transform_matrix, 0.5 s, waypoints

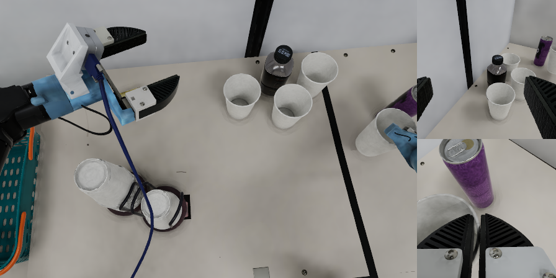R 320 -484 142, 60 -38 -70, -66 -73 -17, 6. L 455 19 305, 44 -86 -24, -89 -46 1, 95. Camera 166 -40 720, 32 -3 -95, -11 -99 -1
right matrix: 0.452 -0.657 0.604 0.320 -0.563 -0.735 -0.377 -0.484 0.692 -0.170 -0.702 0.142; gripper: 0.006
left matrix: 0.119 -0.889 0.443 0.455 -0.208 -0.459 -0.864 0.019 0.971 0.010 -0.239 0.305; gripper: 0.095

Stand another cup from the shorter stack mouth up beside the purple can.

right matrix: 0.446 -0.663 0.601 0.333 -0.569 -0.729 -0.382 -0.498 0.691 -0.171 -0.702 0.098; gripper: 0.000
left matrix: 0.120 -0.888 0.444 0.455 -0.208 -0.460 -0.863 0.019 0.971 0.011 -0.240 0.305
